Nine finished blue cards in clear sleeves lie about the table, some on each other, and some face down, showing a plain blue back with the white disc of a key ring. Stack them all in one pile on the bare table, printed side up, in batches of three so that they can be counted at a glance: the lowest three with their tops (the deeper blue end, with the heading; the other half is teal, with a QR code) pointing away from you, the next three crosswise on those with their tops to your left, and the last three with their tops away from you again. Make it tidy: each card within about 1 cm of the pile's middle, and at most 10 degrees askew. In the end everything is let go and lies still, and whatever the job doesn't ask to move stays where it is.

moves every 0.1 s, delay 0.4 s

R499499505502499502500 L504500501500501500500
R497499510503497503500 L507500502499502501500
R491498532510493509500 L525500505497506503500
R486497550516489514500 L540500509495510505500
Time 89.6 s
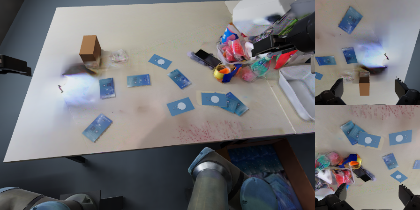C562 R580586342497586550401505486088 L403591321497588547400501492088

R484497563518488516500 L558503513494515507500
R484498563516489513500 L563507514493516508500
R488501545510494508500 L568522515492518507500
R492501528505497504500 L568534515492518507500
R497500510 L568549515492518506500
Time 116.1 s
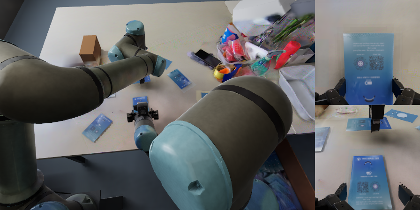C562 R483685342488572569599505513087 L478685393500600500475500597079

R584500517478539519500 L499500453500441500500
R584500517478541516500 L498501456500446500500
R584500518479542514500 L499503459500449500500
R583500518479543511500 L499504471500465500500
R584501518479544509500 L500504482500478500500
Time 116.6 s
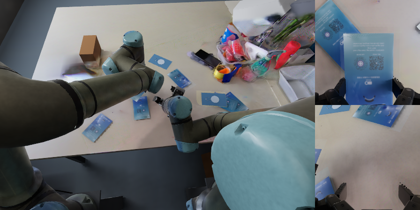C562 R516684350492588547586530459087 L478684373500600500410500544079

R581506517480543506500 L499502494501492500500
R578512516481542503500 L499501497501497500500
R558520512486532500500
R541522509490523500500
R518516503495510500500
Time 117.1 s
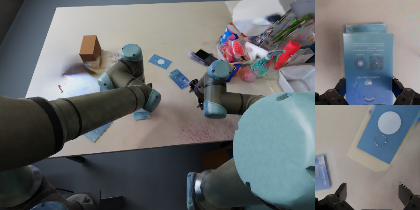C562 R555685359497598518532518407087 L478686359500600499401500485079

R510506500498504500500
R502501498
hold
hold
hold
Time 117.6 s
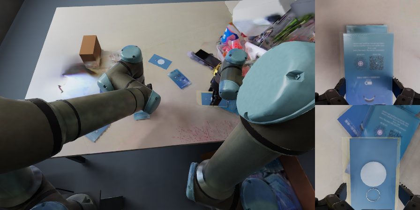C562 R576692365500600501493501400087 L478686359500600500401500484079

R500503499 L501502498
R501506499 L502504495
R502508499 L503511489
R502508499501500500500 L503517485
R500505500 L502518488
R497503500 L501516494
R497501500 L500510498500500500508
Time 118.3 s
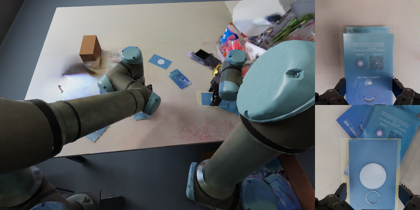C562 R577693364500600501493501400087 L478687357500600500401500484079

R497501500 L500506499500500501508
R499500500500500500491 L500503499500500501508
R499500500500500500491
R499500500500500500492 L500494500
L500487500
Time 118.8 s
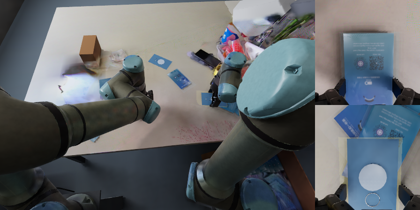C562 R577695364500600502493502400087 L479693354500600501401500484083

L500464501
R499499500 L501448501
R499488500 L502432504504500498500
R499477500 L503430505507501496500
R497454501500502500500 L505427508517505491500
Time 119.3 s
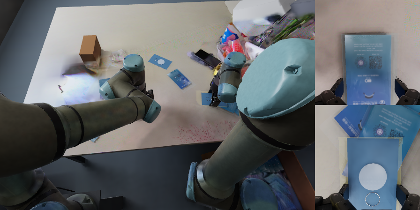C562 R577695364501600502493502400080 L479690353499600500401499484087

R494441501500503500500 L506427510524507488500
R481428505500513500500 L506426511532509487500
R470428508500521501500 L506426511535509487500
R456426511500530501500 L507426511537509487500
R451427511500533501500 L506426511537508487500
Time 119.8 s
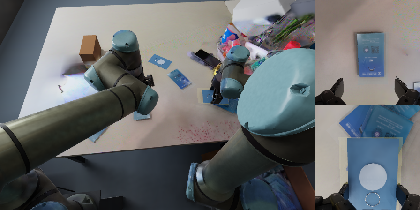C562 R576684364500600502491502400079 L480659356507599514401508488087

R447426512500535500500 L506426511537507489500
R447427512500536500500 L506425510537507490500
R447427512500536500500 L507430510537506491500
R447427512500536501500 L506435510538505491500
R448428512499535501500 L506456510538503491500
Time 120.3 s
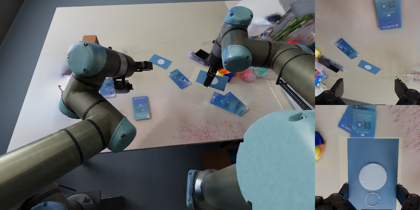C562 R559651368500600501453501412079 L483625361530572563405528513087

R447428512499536500500 L505473509538502492500
R447430512499536500500 L506491509538500492500
R447432512500536500500 L505496509538499492500
R448448511500535500500 L506500509538498492500
R447462511499536500500 L505499509539497492500
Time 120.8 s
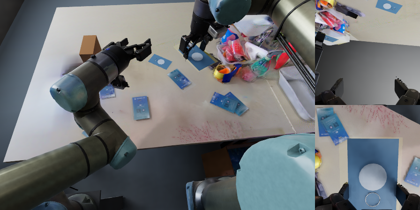C562 R534617373500600501413500452079 L486596366542517589411524538087

R448483511499535500500 L504500508537496492500
R448492512499535500500 L503500507535495491500
R458501509499528500500 L502501504526496493500
R467500507500522500500 L501501502518497495500
R483501503500512500500 L500502501508498498500
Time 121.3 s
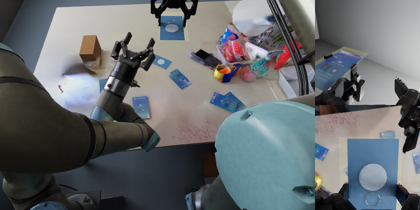C562 R510592378500600500400500508079 L488593370539457582412508546087

R492500501500506500500 L500502501504499500500
hold
hold
hold
hold
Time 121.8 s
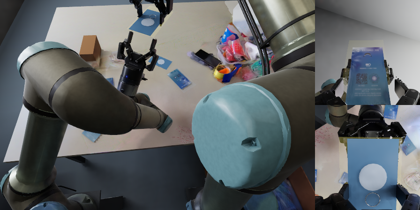C562 R494591382500600500410500543079 L489592371530429564410500543087

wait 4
L501498501499500500500
L501497502
L504490507496500500500
L507485510496501500500
L508482512497501500500
L507484512
L504489508
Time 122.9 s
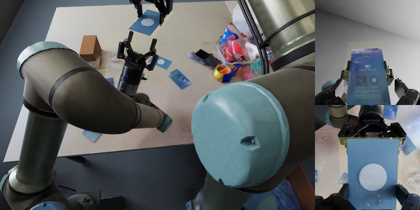C562 R494591382500600500410500544079 L489592372531430565410500543087

L502493504
L501497501500500499491
L500497501500500500491
L500498501500500500491
hold
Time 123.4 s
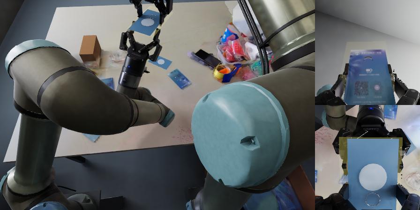C562 R494591382500600500410500544079 L492587377531432567410501543087

R500499500500500500508
R499498500500499500508
R499492500500499500508
R499487500
R500483500 L499499499499499501492
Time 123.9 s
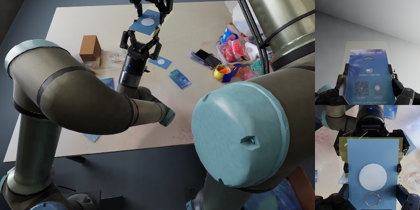C562 R494591382500600500410500544080 L492586377531432567410501543079

R501484500 L499499498499498502492
R507496504500494500500 L499504494497491512492
R512508507500489500500 L499508490496484522490
R519534511500483500500 L497524483493476537490
R523550512500480500500 L495537479492473546490
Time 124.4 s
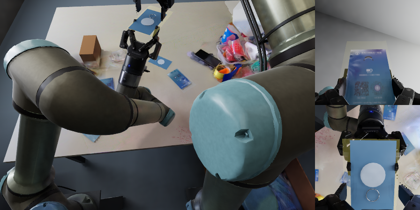C562 R494586382500600500410500543087 L492586377531433567410501543079

R526567514500478500500 L495553477492474554490
R526570514501478500500 L495557477492477556490
R526573514501478500500 L495562477492482559490
R527573514501477500500 L494561476492485560490
R527573514500477500500 L493561476491490561490
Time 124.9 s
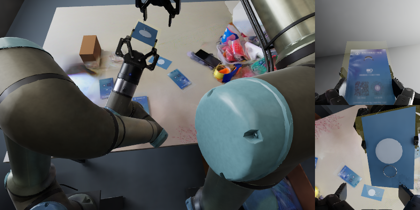C562 R501598386500600499402501522087 L490596371535458584411457516079

R526575514500477500500 L494561476491493561490
R526575515500477500500 L493560476489499561490
R526575515500477500500 L494561476488503561490
R527575515500477500500 L493560475485507560490
R526575514500478500500 L493561475484510560490
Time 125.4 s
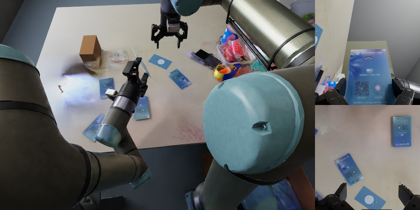C562 R513632392500600500401500486087 L488624360529505596481402511079

R525575513500480500500 L492560475482514558490
R524575513500483500500 L493561475480517557490
R518570511500489500500 L494560476481517547490
R512564509500494500500 L494559477482516540490
R505538504 L495552482488511524490
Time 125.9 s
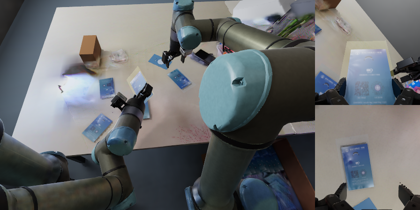C562 R525667399500600500413500451087 L484653349509548587571435529079

R504516500 L498545487493506513490
R502500499 L499528494498502503490
L500516497
R500498501 L500505499
R500498501 L499503499
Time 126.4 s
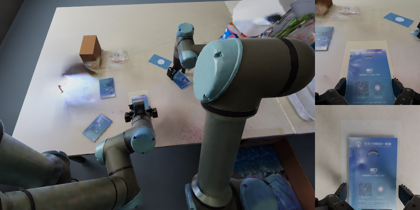C562 R531694403501600499420500440087 L482679339489570571598498517079

R500498501
hold
hold
hold
hold
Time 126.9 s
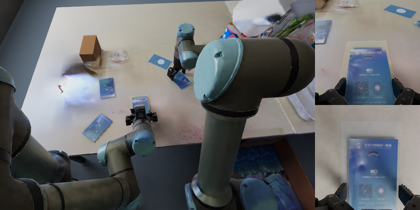C562 R532694403501600499420500440087 L482684338489571570599500516079

R499501500 L500502502
R498503501 L500502504
R498504501 L499506513
R498506502 L497508520500500501490
R499504501 L496512524
R500503499 L497512522
R501501498500501501491 L498510515
R501500498500501501491 L499507508
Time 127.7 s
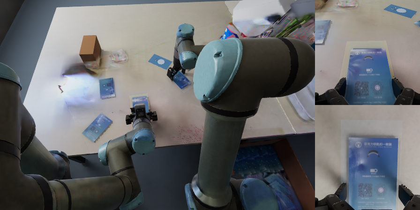C562 R532694403501600500420500440087 L481686341489571570599500516079

R501499499500501500491 L499504502499499500514
R500501499 L500502501499499500508
R500500499 L500501501500499500508
R499499499
R499489499 L500492501
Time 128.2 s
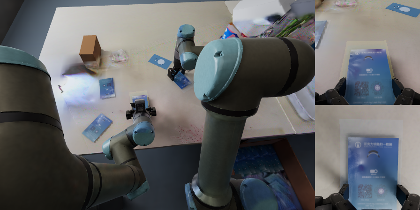C562 R532695403500600500420500440080 L480690348488571570599501516079

R499479500 L500484500
R495471496500506500500 L498464500499500500500
R491472491500511500500 L497450500
R479481476500528500500 L480443499494500499500
R469492464500541500500 L464448497490500498500
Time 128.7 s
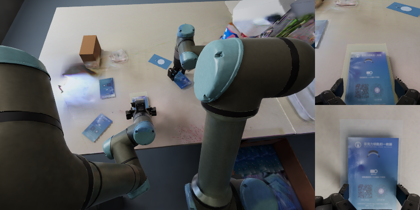C562 R532693403500600500420500441079 L480689348487571569599501517087

R460499453500554500500 L440466494483500497500
R458499452501556500500 L429482493480500496500
R457500451500558500500 L420496492477500496500
R457500451500558500500 L420498492477500496500
R457500451500559500500 L419500491476500496500
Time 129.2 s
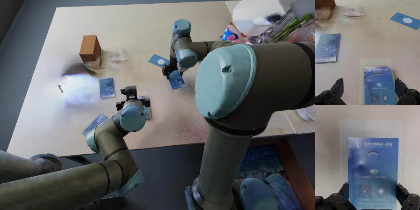C562 R523684393500600500403500477079 L471668347488578562599501517087

R457499450500559500500 L419499492476500496500
R458500452500556500500 L421499492477500496500
R460501454500554500500 L423500492478500497500
R470501465500540500500 L440501494483500497500
R479501475500529500500 L455501496487500498500
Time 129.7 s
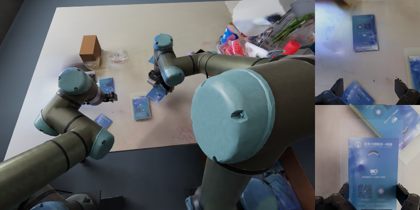C562 R504684370500600500424500565079 L435666342495595529599501516087

R490501489500513500500 L478501498494500499500
R495501495500506500500 L489500499
hold
hold
hold
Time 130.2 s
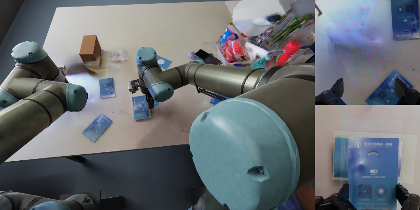C562 R490685353500600499481500598079 L407666338500600501599500516087

hold
R497502500 L500500502500496500500
R495504500 L501500504500493500500
R488511499 L506500512500477500500
R484516498501499500500 L509500518499464500500
R487517498 L514500525499448500500
R493515499 L515501528500442500500
R499510500500501500508 L517501530500438500500
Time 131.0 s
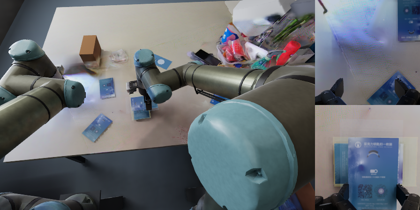C562 R489686352500600499484500599079 L405666339500600500597500523087

R499506500500501500508 L516501530500438500500
R500502500500500500508 L516500530500438500500
L516501529500438500500
R501493500 L516501530500438500500
R501485500 L516501530500438500500
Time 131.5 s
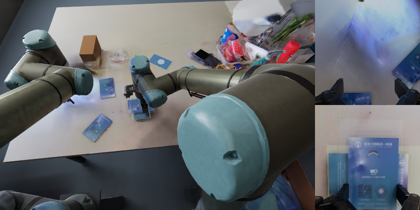C562 R484692351500600501483499599083 L411666350500600500546500589087

R502464500 L516501530500438500500
R504448501 L516502529500438500500
R521441504 L516512530500438500500
R537445506 L517522530500438500500
R560463509 L516540530500442500500
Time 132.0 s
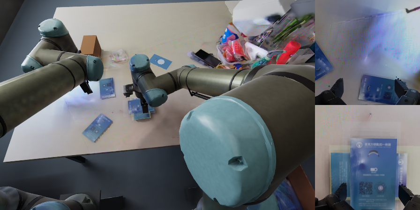C562 R485688351500600500483500599087 L418666364500600500450500586087

R573479509 L516550529500446499500
R582494511 L514560524500463500500
R582497511 L513562518500476500500
R582499511 L507541510499491500500
R582499512 L502517506499496500500
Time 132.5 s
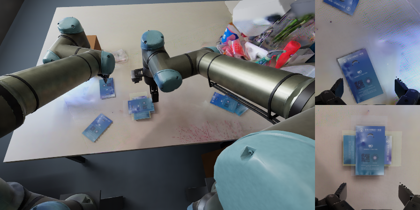C562 R500667354500600501483499599087 L424675378500600500400500506087

R574499511 L500500503
R566500509
R542499506
R524499503
R507499501
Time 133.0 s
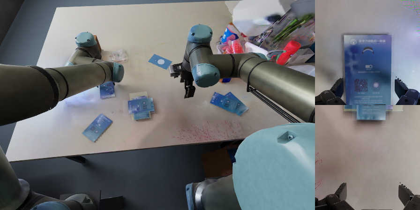C562 R538666360500600500483500599087 L428693385500600500403500477087

R504499500
hold
hold
hold
hold
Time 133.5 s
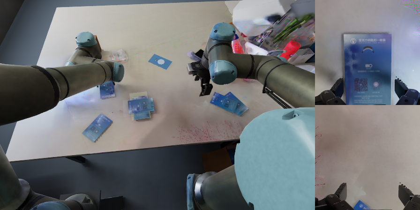C562 R553665363500600501483499599087 L428693385500600500403500477087

R504500499499502500500 L501502499
R508500499499504500500 L501504498
R527501497499514500500 L502505498
R543502495500522499500 L502506497
R561514492500532499500 L502504499
R568524492501535499500 L500502501
R572541491500534500500 L500500503501500500491
R570551491500530500500 L500500502501500500491
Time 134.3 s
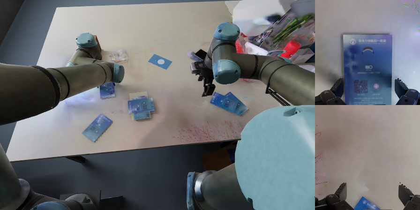C562 R559666362500600500494500600087 L428695385500600500403500477087

R555556493500520500500 L500500501500500500491
R541555496500512500500
R520534497500504500500
R510515498 L500499500
L500489500
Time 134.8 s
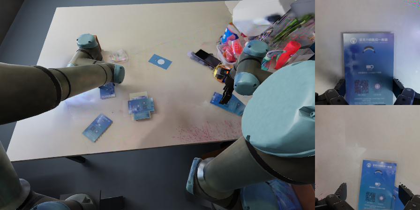C562 R590681359500600500543500590087 L428695385500600500403500477080

L500478499
L508469496501506499500
L515469493501512499500
L538480480500528500500
L554490471500541500500
